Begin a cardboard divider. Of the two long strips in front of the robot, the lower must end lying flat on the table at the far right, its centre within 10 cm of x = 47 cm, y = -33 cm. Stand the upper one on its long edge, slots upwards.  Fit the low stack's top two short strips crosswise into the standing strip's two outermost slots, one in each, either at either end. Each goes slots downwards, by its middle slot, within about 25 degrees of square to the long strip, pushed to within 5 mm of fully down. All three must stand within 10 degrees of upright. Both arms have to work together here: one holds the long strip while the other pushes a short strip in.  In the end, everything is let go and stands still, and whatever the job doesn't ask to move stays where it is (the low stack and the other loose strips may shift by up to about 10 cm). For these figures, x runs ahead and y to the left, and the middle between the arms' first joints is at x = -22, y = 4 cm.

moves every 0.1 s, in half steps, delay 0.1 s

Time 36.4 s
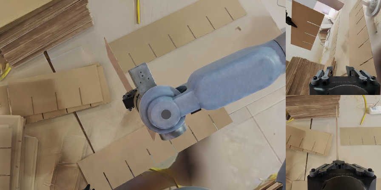C572 R492754336478588542588500547002e591671338 L462801273525523594527592471035e399709182

R506500506 L502560462510496519500
R504502505 L505562462509496516500
Re496468495 L502546471505498512500
Re496468495 L502538483504498509500
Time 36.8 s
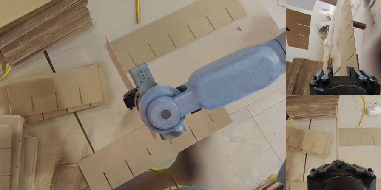C572 R493755336478588542589500547002e591668338 L463811267520519596518596477035e403720185

L501532494505498507500e520534493
L505532496503498506500e521532491
L498526495503498506500
L502520496
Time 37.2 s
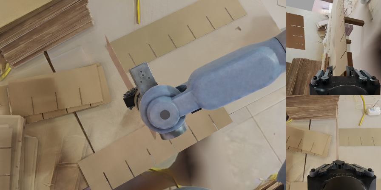C572 R493754337478588542589500546002e591665338 L463817266518517597513597481035e406726185

Re497478496 L500516496502498505500
Re497478496 L502514496
L502512496
L501512498503500504500e512512486
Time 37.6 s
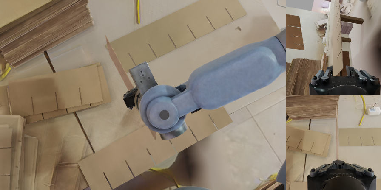C572 R493754337478588542589500546002e590663337 L463820266516517597511598482035e408729185

L501512498e514514483
L500510496
L499504497
hold
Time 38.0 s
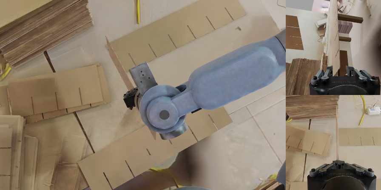C572 R493754337478588542589500546002e590663337 L463822266516516597509598483035e410731183

hold
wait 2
L506502519
L508504536
L504500534
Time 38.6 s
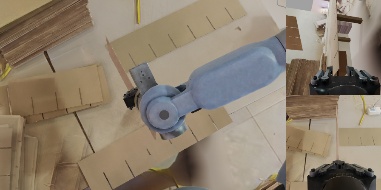C572 R493754337478588542589500546002e590663337 L465823269516516597510598482035e410732184

L501502528
L502504526
L502502526
L500500521e505506496
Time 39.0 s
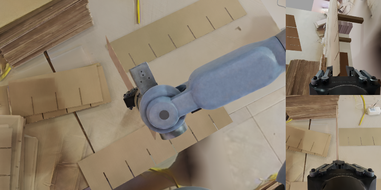C572 R493754337478588542589500546002e590663337 L465823274516516597510598483035e410733186

L499502518e506506494
L497502510
hold
hold
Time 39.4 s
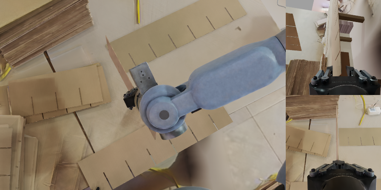C572 R493754337478588542589500546002e590663337 L465823276516516597510598483035e411734186

L501496498500500500466
L501492498500500500466
L498488499500500500477
L498488499
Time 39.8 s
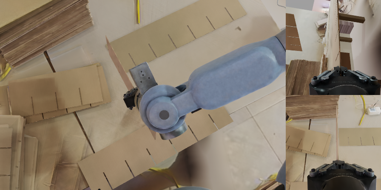C572 R493754337478588542589500546002e590663337 L466821276516515598510598484004e411733185

L498496499
hold
L496504498
L496504498
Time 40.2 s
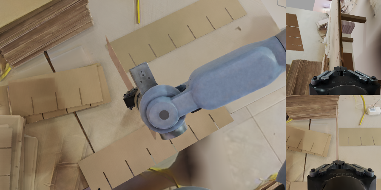C572 R493754337478588542589500546002e590663337 L466821276516515598510598483003e409730185

L496504498
L498504499
L498504499
L498504499
L500474504490500497498
L501446510483500493498
L503444511489500491498
L510452519484500487498
L513458526475500484499
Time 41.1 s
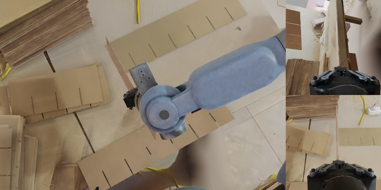C572 R493754337478588542589500546002e590663337 L465814278517527595515594470002e404721182

L511452534471500482499
L512452532472500480499
Re499488497 L511454534472500480499
Re499488497 L513456535472500480499
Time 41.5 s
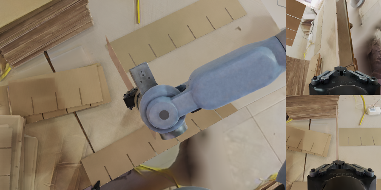C572 R493755336478588542589500546002e590662337 L467807282522547586527582449002e399709180

L513456535471500482499
L512458532471502482499
L512460532474502481499
L509464533473502483499
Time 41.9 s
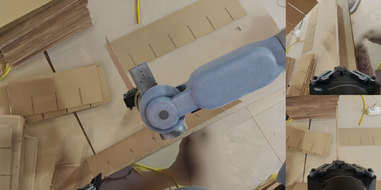C572 R493754337478588542589500546002e590661337 L469802287529562573537563431002e397701180

L510468535473502483499
L508468536473500483499
L508472536473500483499
L506474540472500485499
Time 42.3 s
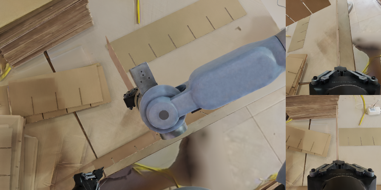C572 R493754337478588542589500546002e590661337 L471798291539573556544538419002e396700184

L502476542474500486499
L502480542474500486499e497526546
R493504476 L499484543474500486499e499528552
R486508451 L501484544475500484499
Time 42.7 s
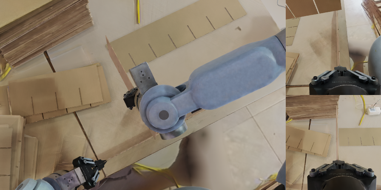C572 R493754336478588543589500546002e587661337 L473795296549579537546512412002e395704193

R483512436 L496498537482498488499
R484512438 L493512533488498493499
R484512438 L496512516495500497499
R482512438 L498502512
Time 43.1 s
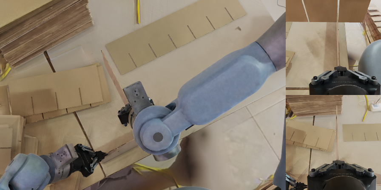C572 R489757324478588543589500546002e576661339 L474796300555579528546499411002e395707201

R482512438 L496502507
R484512438 L496502507
R492508461 L496502507
R492506466 L496502507
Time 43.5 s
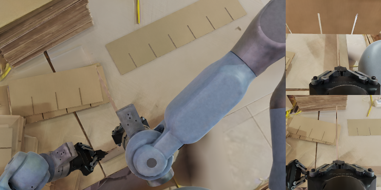C572 R486759313478588542589500546002e564662339 L474796300555578528546499411001e395707202

R490506465e455490494 L497502505
R488508459e454492493 L497502505
R494502481 L498502504
R497502485 Le496490507
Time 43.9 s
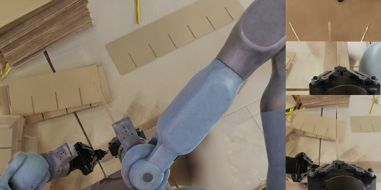C572 R484760307478588542589500546002e557661338 L474796300555578528546499411001e395707202

R496504482 Le496490507
R494504478
R496502482
R496502486
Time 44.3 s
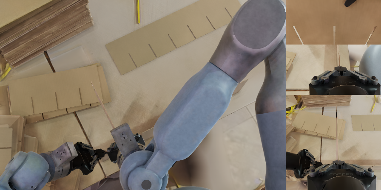C572 R483760304478588542589499546002e553662337 L474796301555578529546500411001e395706202

R496502486
R496502486
R494502485
R496502491
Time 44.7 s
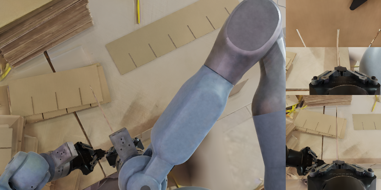C572 R483761302478588542589499546002e551662337 L474796301555578529546500411001e395706202

R498502495
hold
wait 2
R496506498
R495514497498500499499
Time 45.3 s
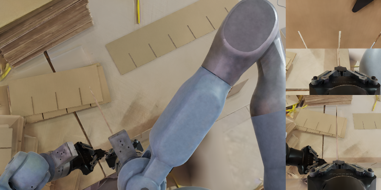C572 R482761301478588542589500547002e549663336 L474796301555578529546500411001e395706202

R496532500
R499546502
R504552500
R504552500e491546504
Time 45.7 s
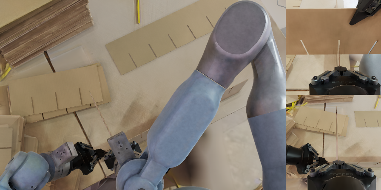C572 R482769301478588542589500546002e547668337 L474796301555578529546500411001e395706202

R502552501e493550505
R503554499
R502552501
R502552501
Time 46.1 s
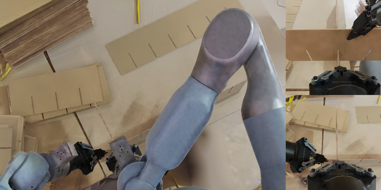C572 R481779301478588542588500547002e545675337 L474796301555578529546500411001e395706202

R502552501
R502552501
R504548502e498544499
R503542499e502544501
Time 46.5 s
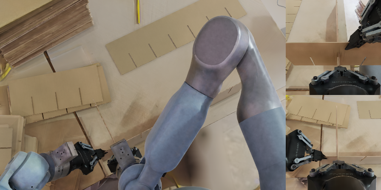C572 R482789301478588542589499547002e543681337 L473796301555578529546500411001e395706202

R501534498
R500520500
R500516500
R500516500
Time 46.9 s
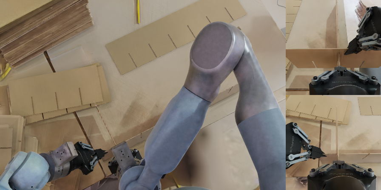C572 R482794301479588542589500546002e543687336 L473796301555578529546500411001e395706202

R502516501
R500514500e509524500
R500514500e511528501
R500516500
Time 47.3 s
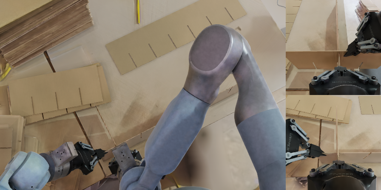C572 R482797301479588542588499547002e543689336 L473796301555578529546500411001e395706202

R499514502
R499508502
R500504500
R500504500
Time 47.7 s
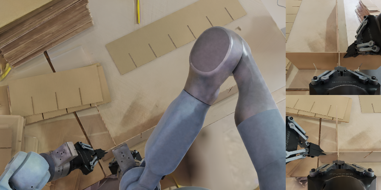C572 R482798301479588542589499546002e543691336 L473796301555578529546500411001e395706202

R500504500
R502504501
R502504501
R500504500
R500504500
R502504501
R502504501500500500523 L498502499497498501523
R500504500500500500523 L498502499497498501523
R502504501500500500518 L502498501500500500518
R500502500500500500506 L504496502501500498506
L504496502
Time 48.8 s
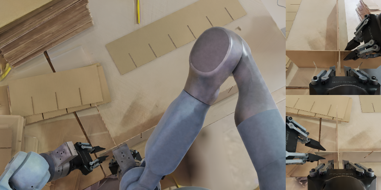C572 R482798301479588542589500546023e544691336 L473796301554579529547500412023e395706202

hold
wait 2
R498456512 L478462495500498500500
R494412524497500501500 L455426487500494500500
R490408543491494509509 L450440507501484503540
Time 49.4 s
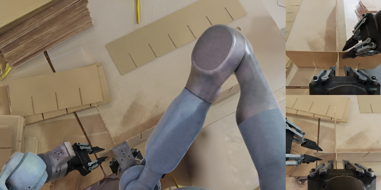C572 R482791303480589541589499546024e550688338 L469790299554579529549499413024e394704200

R503434549487492511509 L469474524501478503540
R516448554485494510506 L478490527500478500540
R505466528491494509500 L486494513500486500524
R508468536491494509500 L487500516499486502513
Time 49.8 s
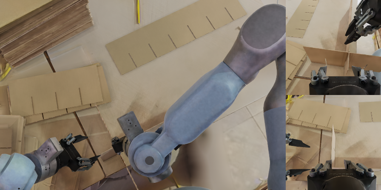C572 R483781313472591532586509549032e572679341 L464785304549579537561500421073e394701196

R511462543484490509500 L486502522497480501505
R516452566482494513500 L485502528498476499500
R506468542491496509500 L491502516500486500500
R510470544491496509500e577508481 L493502517500488500500e496490511
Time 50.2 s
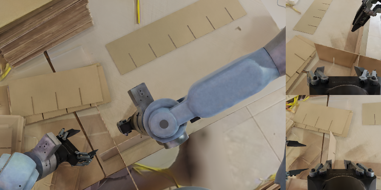C572 R486774321465592520583520553032e593676338 L461786308543580542571499430078e394702196

R512462545484490512500e594512470 L486502525498480499500e496490516
R517456569482496513500 L482504529497478501500
R509472542489496508500 L488504518499486502500
R508468548492496507500 L489502519499486502500
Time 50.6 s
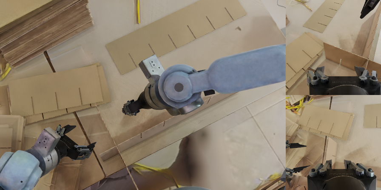C572 R489768330458591508578531555032e608676333 L458786314537580547580499440078e394701199

R512462548485492510500 L485502524497480501500
R514452574483494514500e548504474 L486502529500478500500e497494521
R510470549491498509500e527504485 L490502518500486500500e495482518
R510472549491498509500 L488502518499486502500
